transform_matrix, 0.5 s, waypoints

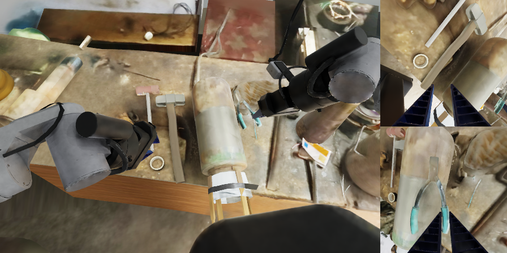R 438 -195 148, 30 38 -87, 18 -92 -34, 15. L 387 105 151, 35 -29 -89, 61 -65 45, 31. Camera 137 44 719, 46 -7 -89, -15 -99 0
right matrix: 0.936 0.180 0.301 0.438 0.055 -0.923 0.381 -0.195 0.346 -0.340 -0.874 0.148; gripper: 0.015
left matrix: 0.707 0.614 0.351 0.387 0.706 -0.647 -0.290 0.105 0.049 0.453 -0.890 0.151; gripper: 0.031

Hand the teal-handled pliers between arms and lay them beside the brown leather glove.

right matrix: 0.951 0.083 0.296 0.443 -0.201 -0.563 0.802 -0.102 0.233 -0.822 -0.519 0.218; gripper: 0.000
left matrix: 0.823 0.374 0.428 0.403 0.559 -0.398 -0.728 0.090 -0.102 0.838 -0.536 0.231; gripper: 0.030
